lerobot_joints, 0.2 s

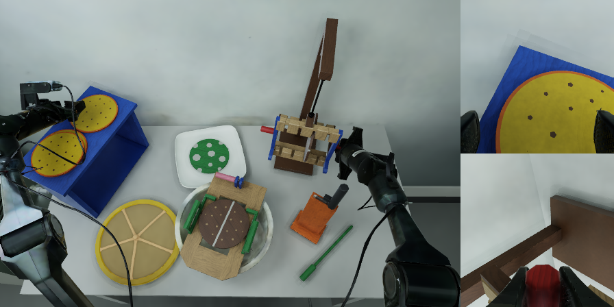R joints -5 96 -68 16 19 84, 470 -311 189, 74 3 -68, -67 22 -71, 17. L joints 31 121 -119 -49 55 49, 555 456 282, 82 -20 -54, -14 -98 15, 70. Camera -2 -11 944, 51 2 -86, 0 -100 -2
{"right_j1.pos": -5.3, "right_j2.pos": 95.9, "right_j3.pos": -67.5, "right_j4.pos": 16.4, "right_j5.pos": 19.4, "right_j6.pos": 83.9, "right_grip.pos": 17, "left_j1.pos": 30.6, "left_j2.pos": 120.7, "left_j3.pos": -118.8, "left_j4.pos": -49.3, "left_j5.pos": 54.6, "left_j6.pos": 48.5, "left_grip.pos": 70}

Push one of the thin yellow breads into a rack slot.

{"right_j1.pos": -5.3, "right_j2.pos": 95.9, "right_j3.pos": -67.5, "right_j4.pos": 16.4, "right_j5.pos": 19.4, "right_j6.pos": 83.9, "right_grip.pos": 0, "left_j1.pos": 30.7, "left_j2.pos": 120.9, "left_j3.pos": -118.7, "left_j4.pos": -49.4, "left_j5.pos": 54.3, "left_j6.pos": 48.5, "left_grip.pos": 70}
